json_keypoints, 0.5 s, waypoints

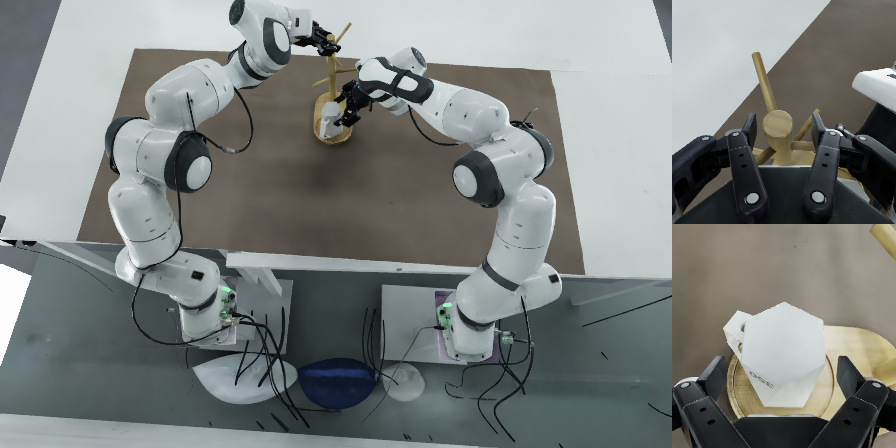R 596 37 91, -3 66 -75, 100 5 0, 87. L 714 54 275, 41 -64 -65, -85 -53 -1, 53. Camera -212 0 1186, 35 1 -94, 6 -100 1
{"right": {"points": [599.7, -42.0, 181.1, 542.4, 34.8, 91.1, 649.7, 40.2, 91.5]}, "left": {"points": [664.3, 131.3, 352.9, 682.6, 34.8, 274.9, 744.7, 73.6, 275.8]}}

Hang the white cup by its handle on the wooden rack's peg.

{"right": {"points": [599.1, -28.7, 167.5, 543.8, 48.8, 77.9, 647.9, 53.2, 78.0]}, "left": {"points": [664.5, 131.4, 353.1, 682.7, 34.9, 275.0, 744.5, 73.5, 275.8]}}
